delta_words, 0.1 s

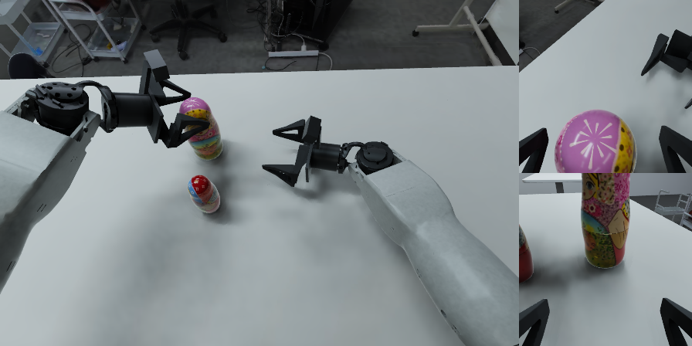R 13 497 301, -95 15 26, 26 0 97, 89. L -144 402 338, 75 52 41, 49 -1 -87, 89. Camera 559, -3 90 44, 100 3 0

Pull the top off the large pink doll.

R right 0 open 1 L left 1 down 19 away 4 tipaway 1 ccw 1 close 2
